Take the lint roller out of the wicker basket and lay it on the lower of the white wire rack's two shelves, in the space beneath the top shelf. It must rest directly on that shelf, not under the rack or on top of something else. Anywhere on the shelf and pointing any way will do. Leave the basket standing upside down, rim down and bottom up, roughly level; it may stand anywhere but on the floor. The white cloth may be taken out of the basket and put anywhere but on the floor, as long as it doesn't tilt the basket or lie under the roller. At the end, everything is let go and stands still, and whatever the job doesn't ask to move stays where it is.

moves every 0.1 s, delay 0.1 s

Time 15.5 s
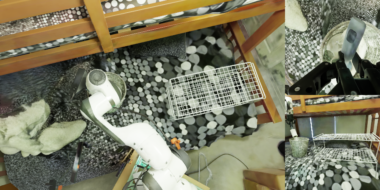C576 R432758320473596509528499596022e527698220

R601495423499497467490
R610504426501493462490
R617511431503490459490
R621516435504489458490
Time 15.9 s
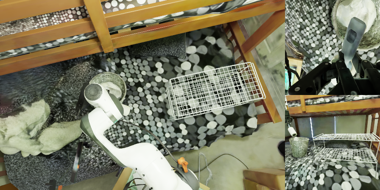C576 R453755300498600507521493597022e530690202

R623519438505488458490
R625521442505488459490
R626521444505488460490
R627522447504489462490
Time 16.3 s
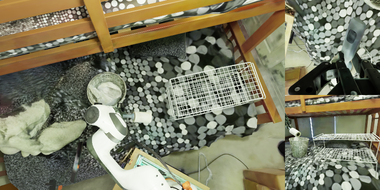C576 R481761285531594513504486599022e533687182

R627522449502490463490
R626524454500492465490
R624526458499493467490
R621529464496496470490
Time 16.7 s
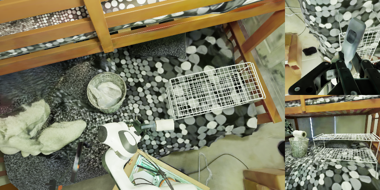C576 R512770272558580516489488599022e536689163

R619531468494498471490
R617533472491501473490
R616535476488503474490
R613537480485506476490
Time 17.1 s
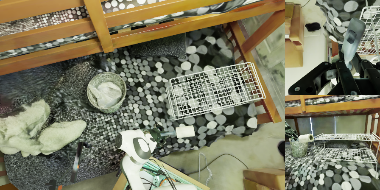C576 R542782262575565510487499599022e537692155

R611539483483508478490
R607542491482506480490
R604546498481504482490
R595548510484496486490
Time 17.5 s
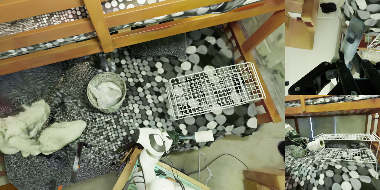C576 R573794258587550496495517598022e533690165

R586550520486489490490
R566544532490480496490
R549535541493473500490
R529522548497468504490
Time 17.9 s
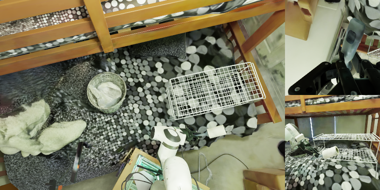C576 R597809264590544500484531594022e537687186

R516512551499465507490
R506505551499463509490
R501501549498463510490
R498500548497463510490
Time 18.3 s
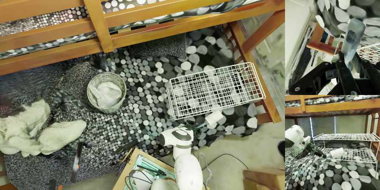C576 R599816282576556534445528578022e543687191

R497501548496463510490
R497505547495465509490
R498511546493468509490
R500519542493474507490
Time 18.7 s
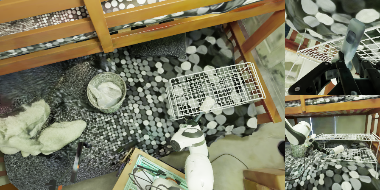C576 R596816296552565555417523551022e547688194

R500525539494478506490
R502522527496486504490
R503516517497492502490
R503508509499495500490
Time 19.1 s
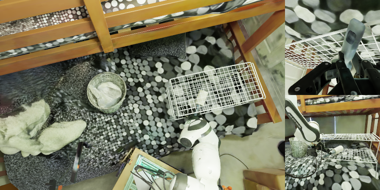C576 R595822304539571559409520536022e553690203

R503501504500496499490
R502497502500497499490
R502495502
R502495502
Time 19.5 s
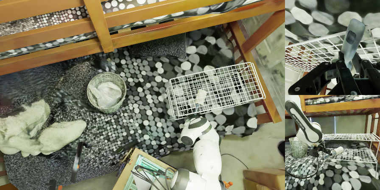C576 R595823305538571559409520535022e555691206

R503496501
R503496501
R503496501
R503496501
R503496500
R503496500
R503497500
R503497500
R503497500
R503497500
R503497500
R503497500
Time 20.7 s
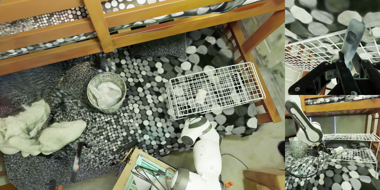C576 R595823306538571559408520534022e555691206

R502498499
R501498499
hold
R499498500
